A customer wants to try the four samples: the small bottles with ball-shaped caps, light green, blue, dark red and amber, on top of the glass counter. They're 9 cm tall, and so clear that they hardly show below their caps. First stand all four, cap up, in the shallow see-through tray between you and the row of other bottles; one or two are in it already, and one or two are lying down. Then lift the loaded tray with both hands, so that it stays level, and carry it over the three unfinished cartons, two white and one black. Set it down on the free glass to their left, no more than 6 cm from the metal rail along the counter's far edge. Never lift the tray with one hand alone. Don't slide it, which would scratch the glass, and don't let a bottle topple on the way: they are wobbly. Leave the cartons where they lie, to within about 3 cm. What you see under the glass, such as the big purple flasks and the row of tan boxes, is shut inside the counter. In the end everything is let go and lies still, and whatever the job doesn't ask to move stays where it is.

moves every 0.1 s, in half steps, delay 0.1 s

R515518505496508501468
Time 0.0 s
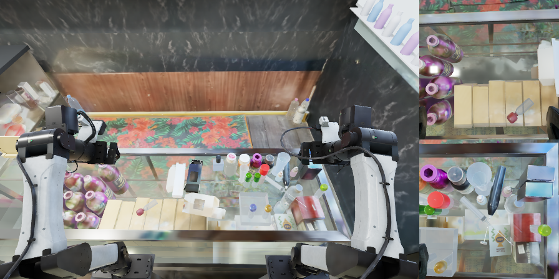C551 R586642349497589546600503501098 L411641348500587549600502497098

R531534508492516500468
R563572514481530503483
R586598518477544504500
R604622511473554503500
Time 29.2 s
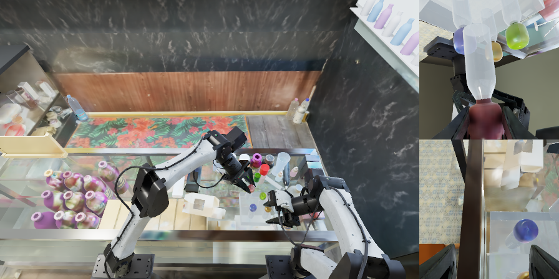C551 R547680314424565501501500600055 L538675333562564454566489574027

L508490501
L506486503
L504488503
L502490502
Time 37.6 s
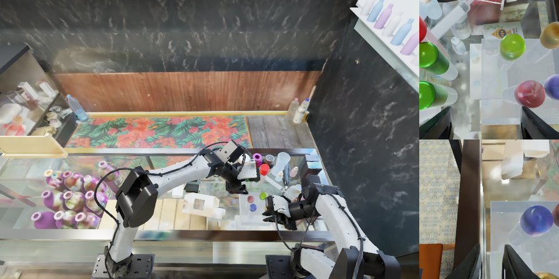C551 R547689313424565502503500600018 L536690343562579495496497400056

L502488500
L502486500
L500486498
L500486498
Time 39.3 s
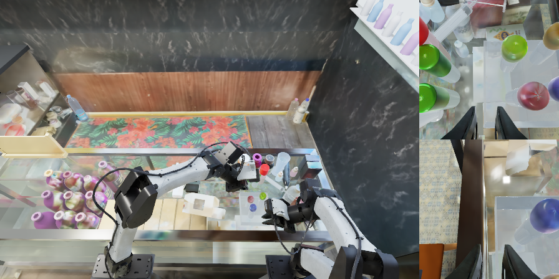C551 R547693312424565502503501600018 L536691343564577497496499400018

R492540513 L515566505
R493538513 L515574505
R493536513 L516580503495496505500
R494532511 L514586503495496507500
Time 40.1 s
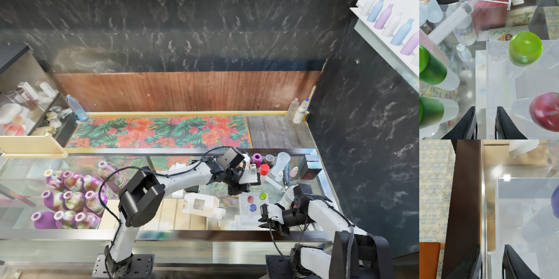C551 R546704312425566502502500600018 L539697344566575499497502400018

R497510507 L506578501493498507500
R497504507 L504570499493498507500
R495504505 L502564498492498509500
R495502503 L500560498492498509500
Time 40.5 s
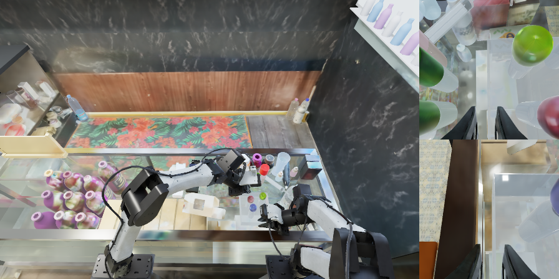C551 R546705313425566503502499600018 L540700344566575499496502400018

R496502501 L500558498492498509500
R496502501 L500558498492498509500
L500558498492498509500
L498550498495498507500
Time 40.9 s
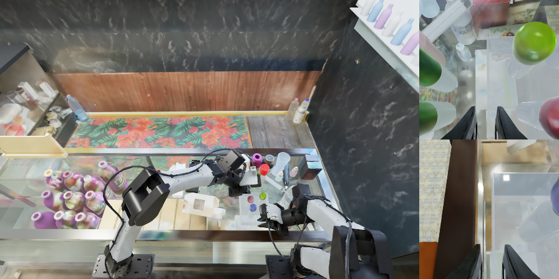C551 R546706313425566502502500600018 L540703344565576499497501400018

L500530500
L502508502
hold
hold
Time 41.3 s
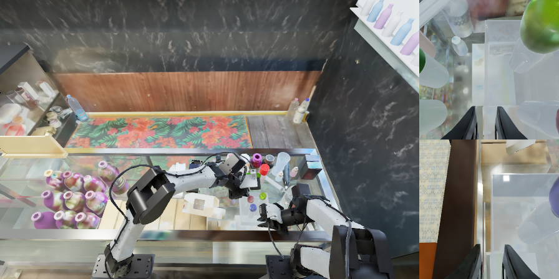C551 R545706313424565502503500600018 L540707344563577498497499400018

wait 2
L498502498
L496502497
L498502500
L498502498
hold
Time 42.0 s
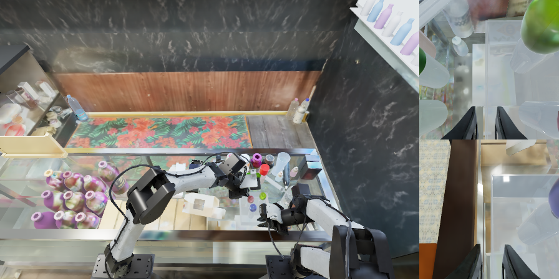C551 R545706313424565502503500600018 L540708344564577498497499400018

hold
R500500498500498500483 L498500500500500500483
R500500498500498500483 L498500500500500500483
R500500500500498500495 L500500500500500500495
hold
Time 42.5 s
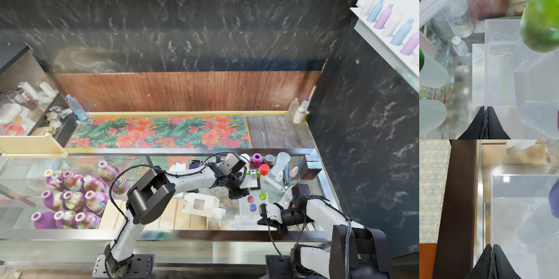C551 R545706313424565502502500600002 L540708344563577498497499400002

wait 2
R500496498 L500496500
R500492500 L500492500
R500480498 L500480500
R500468498 L500468500
R495444495500502500499 L494446497
R487424492 L487424492500502500499
R468402486504504501499 L470398486502504502499
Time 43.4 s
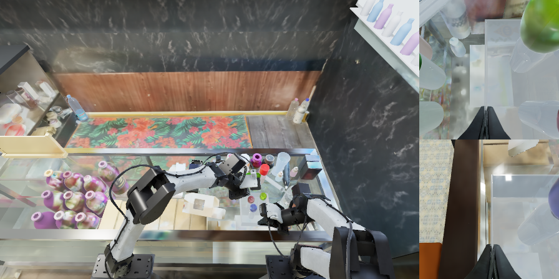C551 R545704312425566501503502600002 L541706343564577496497497400002

R448390482506504503499 L450384482504504503499
R418388491505502505499 L417384488504500503499
R396392501505500507499 L393390498
R371414526505494507499 L362412517504492499499
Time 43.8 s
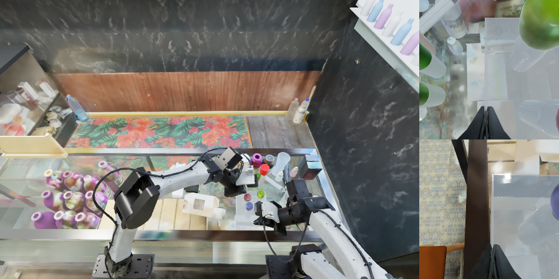C551 R537691309426568500503502600002 L533694340562578494495496400002

R356432552509492508499 L346426542507488495499
R341448576512490510499 L327444563509482496499
R331462588512486510499 L315454577511480496499
R323466597514488511499 L307458584513482494499
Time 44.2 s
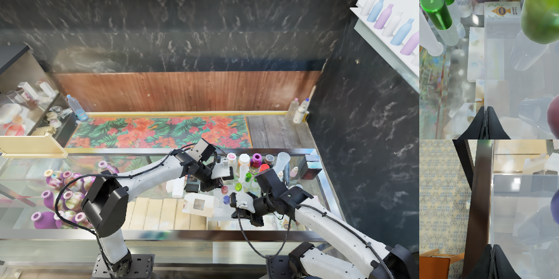C551 R515684314427568492494506600002 L508688344561579497504493400002

R319468598514488511499 L305456585513486494499
R313468597514492511499 L307456586513492494499
R311468595512496510499 L307458586511496494499
R312466593512504510499 L315456585511504494499
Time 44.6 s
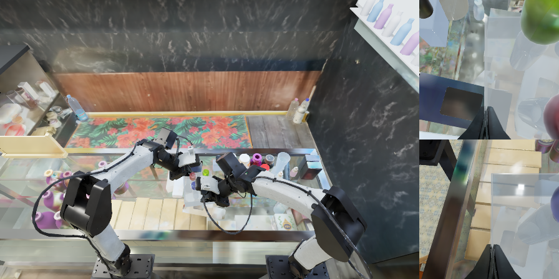C551 R487685328428567486485505599002 L477688357560580504514494401002

R315468593510512510499 L327458587510512492499
R325478587507518507499 L344470582506518491499
R332482580505520507499 L353478576504520489499
R350494573503518505499 L371492567502520488499
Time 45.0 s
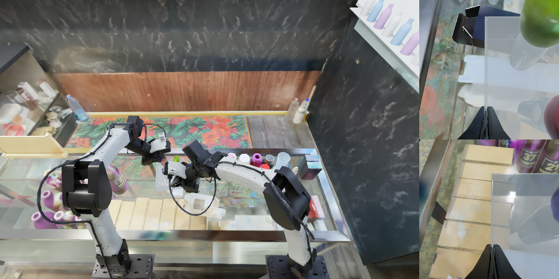C551 R458685344426566491488501599002 L449687373558581505511498401002

R365506566503516505499 L385502558501518486499
R394520555501512504499 L410518548499514486499
R413530549501510504499 L425528541499510486499
R436532537502506502499 L443530530499506486499
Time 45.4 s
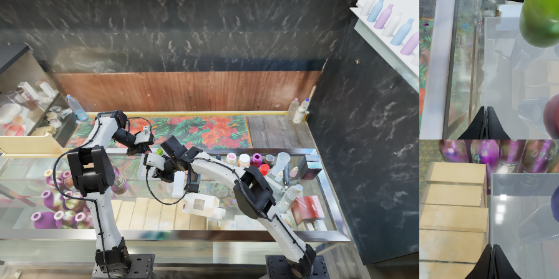C551 R436693357425566497497501600002 L429695388559581500502499400002

R449532531 L453526524500504488499
R463520522 L465516514500502488499
R470512519503500505499 L473506511502500488499
R477502512505500505499 L479496504502500488499
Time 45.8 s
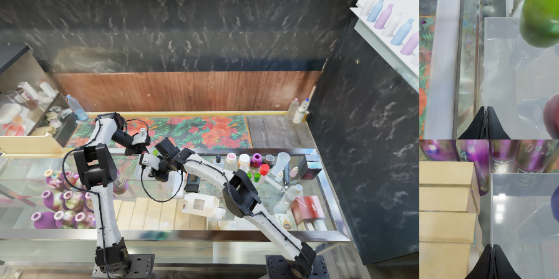C551 R431700362425566498498501600002 L425703392559580499501498400002

R484496509505500505499 L484490501502500488499
R488496508505500505499 L490490498502500488499
R488498508505500505499 L490490498502500490499
R488502508505500507499 L490494500502500490499
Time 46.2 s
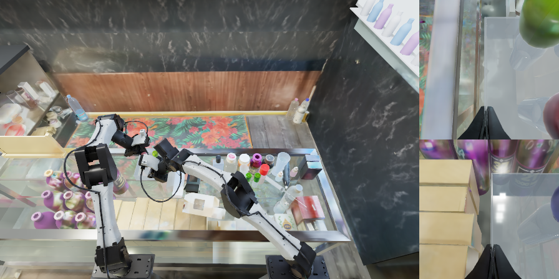C551 R430702362426567497498502600002 L424705392560580498501497400002

R488508508505500507499 L488500500502500490499
R488512508507500507499 L488504500504500491499
R488512508507500507499 L488504500504498491499
R488508508507500505499 L490500498504498491499
